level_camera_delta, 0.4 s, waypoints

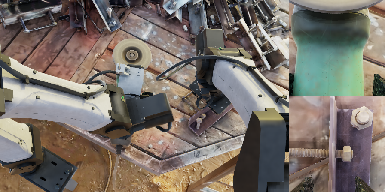R 258 669 273, 38 92 7, 62 -20 -76, 41. L 26 659 274, 9 77 64, 99 -4 -9, 72. Camera 701, 9 92 39, 99 -10 0

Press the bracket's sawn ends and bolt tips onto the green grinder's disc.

R486455498495498496505 L479477482499499500522
